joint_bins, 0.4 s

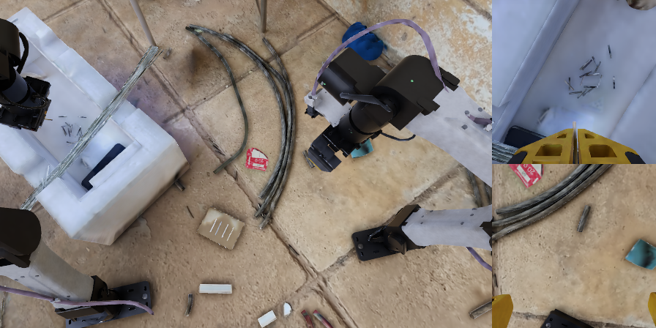R joints 32 78 79 -82 0 0, 210 -223 211, 14 9 -99, 53 -85 0, 94. L joints -2 112 120 -86 -16 -68, 403 384 232, 20 28 -94, 91 -40 7, 1. Camera -3 -1 796, 33 -4 -94, -21 -98 -3

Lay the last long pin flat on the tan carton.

128 128 128 128 128 128 254 123 120 121 128 128 129 0
